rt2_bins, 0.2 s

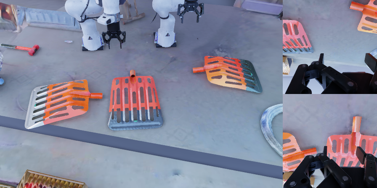R 369 -94 258, 17 -2 -98, 0 100 -2, 66. L 346 357 391, 46 0 -89, 2 100 1, 88. Camera 1358 -15 1011, -63 5 -78, 8 100 0

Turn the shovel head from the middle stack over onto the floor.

0 129 144 111 129 134 129 63 128 128 128 128 128 128 1
